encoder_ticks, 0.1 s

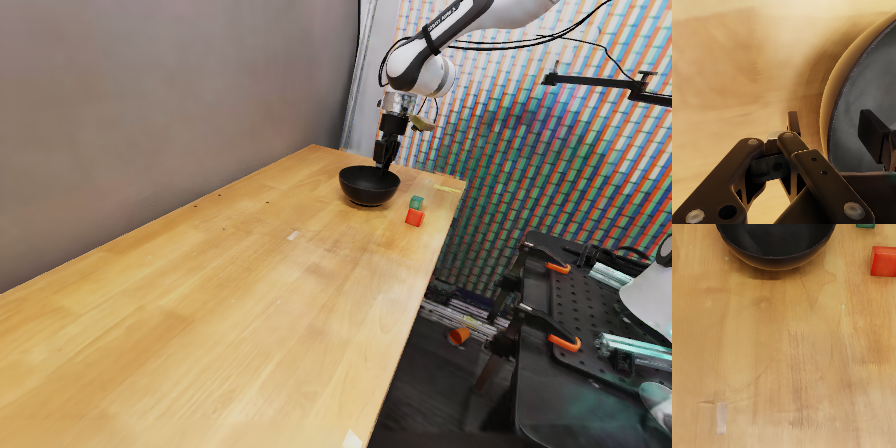R joints -31 44 11 -94 5 133 -27, 632 -209 58, 0 21 -98, 0 98 21, 48. Camera 305 633 406, 41 -75 -52, -85 -52 9
1692,2553,2177,982,2105,3560,1738,48

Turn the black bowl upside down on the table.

1694,2560,2176,990,2104,3556,1740,48
